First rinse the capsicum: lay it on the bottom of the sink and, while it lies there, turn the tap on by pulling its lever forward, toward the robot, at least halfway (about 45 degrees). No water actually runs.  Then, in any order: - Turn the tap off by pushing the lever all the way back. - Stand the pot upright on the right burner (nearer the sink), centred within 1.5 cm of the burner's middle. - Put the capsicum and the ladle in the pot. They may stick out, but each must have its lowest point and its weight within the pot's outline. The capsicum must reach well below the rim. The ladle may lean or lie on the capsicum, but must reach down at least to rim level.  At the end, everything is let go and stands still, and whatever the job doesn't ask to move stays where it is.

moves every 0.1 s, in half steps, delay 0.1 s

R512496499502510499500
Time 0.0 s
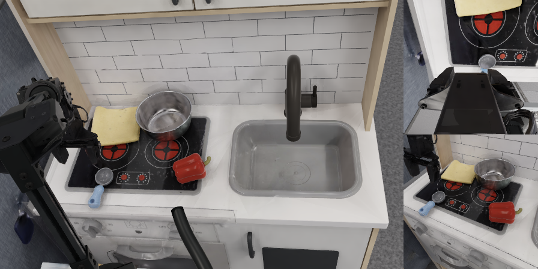C550 R416667378496599489401497511056

R521494494502518496500
R536490495505526494500
R546488495507534492500
R551486494507536492500
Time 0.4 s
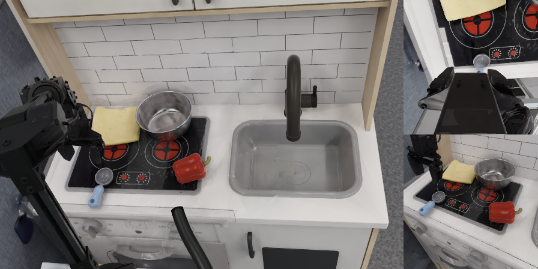C550 R420666379498600492403500525056

R551486494507536492500
R551486494508536491500
R550488493508536491500
R550488493507536492500
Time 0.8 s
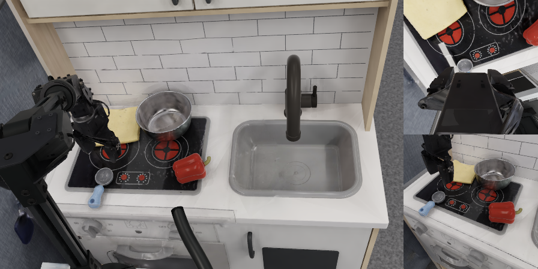C550 R430663378503600498413504549056

R551488494507534492500
R552490493507536492500
R551490491507536492500
R551492491508536491500
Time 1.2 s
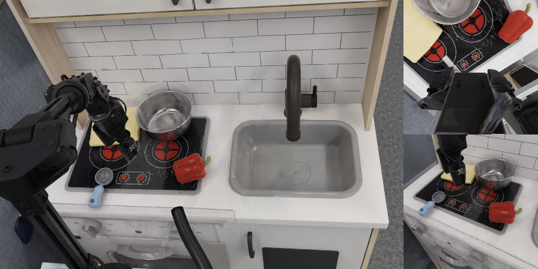C550 R439661378508600501428505570056

R550494493508536491500
R551496491507536492500
R551496491507536492500
R551500491507536492500
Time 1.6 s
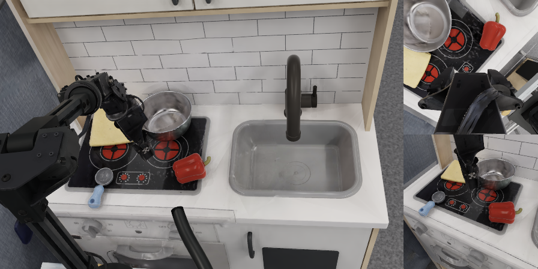C550 R451660378516599505452504587056

R552502493507536492500
R553510490507536492500
R551514491505534494500
R533514490499522496500
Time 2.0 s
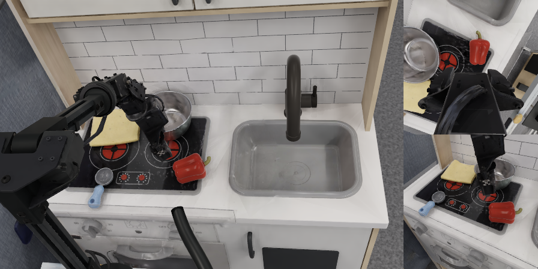C550 R461660378523597507475499597056

R524520492500512497500
R518528494499508498500
R518530491496508498500
R514526492497508500500
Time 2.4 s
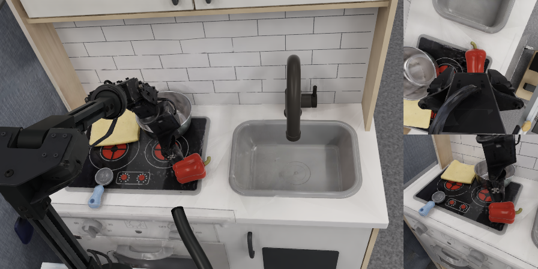C550 R465663378525596507481498598056

R511522492497506500500
R510520493497506500500
R510520493497506500500
R511520492497506500500
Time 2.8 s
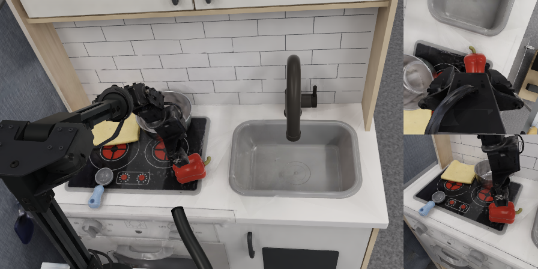C550 R467666378526596507484497599056

R508520491496506501500
R506514491
R502510493
R500508493
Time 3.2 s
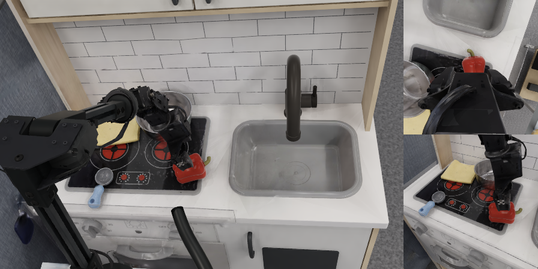C550 R468668378527596506487498599056

R500506493
R501506494
R500506493
R501506494
R500504497
hold
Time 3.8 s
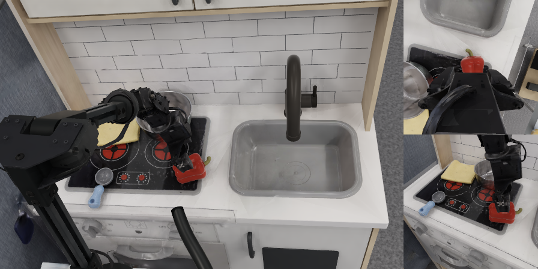C550 R468668377526596505487499599056

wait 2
R505516496500498500500
R511532494500496500500
R511540494
R510540497
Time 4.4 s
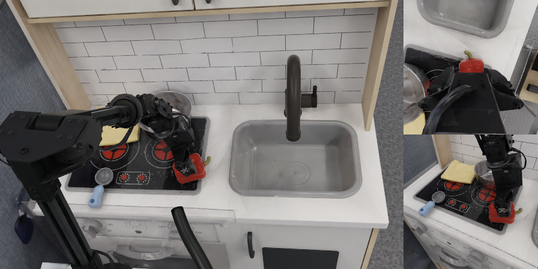C550 R469673377526596506486498599056

R510534497
R509528498
R504520499
R504512499
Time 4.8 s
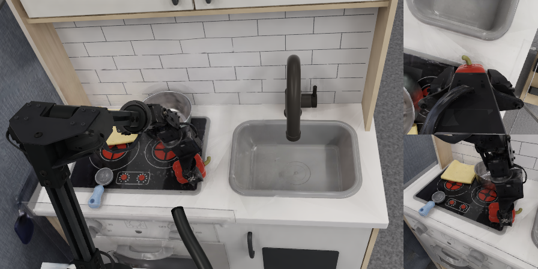C550 R471679377526596505486499599056

R503504500500500500474
R501500502500500500474
R500500500500500500484
R500500500502500499486
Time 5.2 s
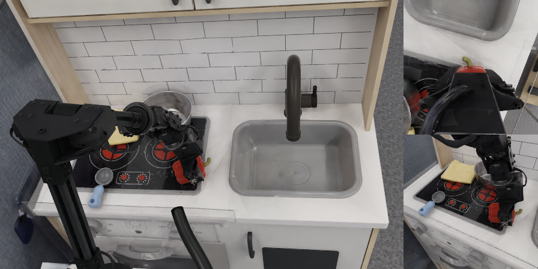C550 R472680376526596505486499599045

R500500503502500499486
R500500500500500500486
R494478499
R487456500
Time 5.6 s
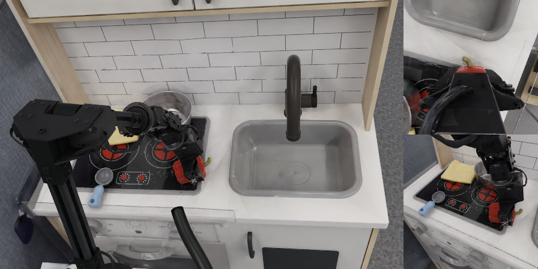C550 R472680376527596505486499599045

R482432499
R478416501
R484442505
R490472510506496498490
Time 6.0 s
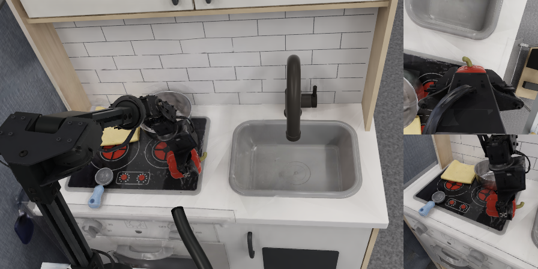C550 R470670374527596502490501599045

R494490505
R495492504
R495492504
R495490504
R496492501
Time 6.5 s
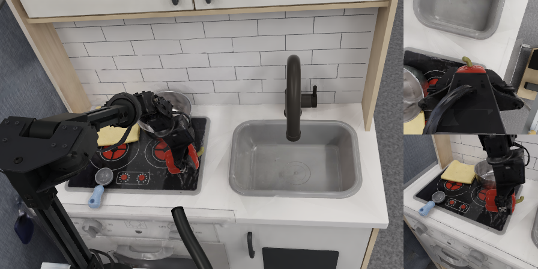C550 R470669374527596503489500599045

R498496501
hold
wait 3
R531502504
R558504511500498497490
